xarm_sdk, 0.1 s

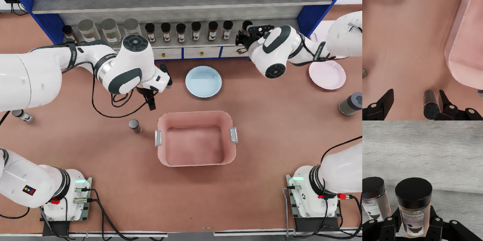R 665 -275 188, 89 11 -44, 13 -99 2, 43. L 322 158 184, -3 2 -100, -95 -32 3, 72. Camera -88 27 1045, 35 0 -94, -1 -100 -1
right.set_servo_cartesian([664.6, -275.1, 188.2, 177.9, -63.7, 9.1])
right.set_gripper_position(414)
left.set_servo_cartesian([322.5, 158.0, 183.6, 178.4, 1.6, -71.1])
left.set_gripper_position(686)

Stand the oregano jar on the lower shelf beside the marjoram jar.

right.set_servo_cartesian([689.0, -264.8, 171.8, 179.6, -63.3, 9.6])
right.set_gripper_position(35)
left.set_servo_cartesian([297.3, 192.3, 172.7, 180.2, 0.1, -83.6])
left.set_gripper_position(683)
